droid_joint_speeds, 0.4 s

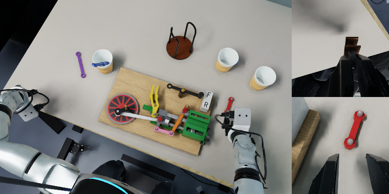R joints -65 -67 79 24 84 16 8, 399 -211 49, 69 28 -67, 38 -92 1, 28. L joints -10 102 -49 20 42 -19 -12, 171 477 52, 29 41 -87, -81 58 0, 7. Camera 61 -52 944, 30 14 -94, 43 -90 0

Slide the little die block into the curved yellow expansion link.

[0.00, 0.00, 0.00, 0.00, 0.00, 0.00, 0.00, 0.66, -0.44, 0.27, 0.39, 0.13, -0.03, -0.83, -0.37, 1.00]
